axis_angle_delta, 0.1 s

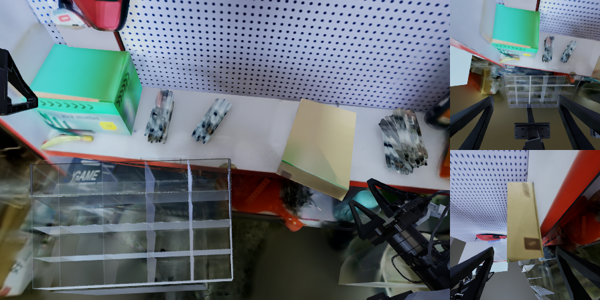R 238 -319 38, 90 43 -9, -8 -3 -100, 98. L 279 275 312, 45 0 -89, 1 -100 1, 98. Camera 56 -3 550, 51 -4 -86, -5 -100 2

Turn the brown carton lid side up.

right position: 0.0 0.2 0.3; rotation: 0.48 -0.67 0.57 1.1
